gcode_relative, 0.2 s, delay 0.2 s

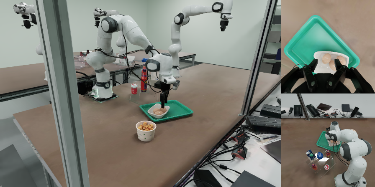R 562 130 69, 1 3 -100, 40 -91 -2, 64. Camera 1285 -834 614, -66 66 -36, 71 71 1

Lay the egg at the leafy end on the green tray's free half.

G91 G1 X-0.3 Y0.1 Z0.3 A-0.1 B0.0 C-0.3 S64.4
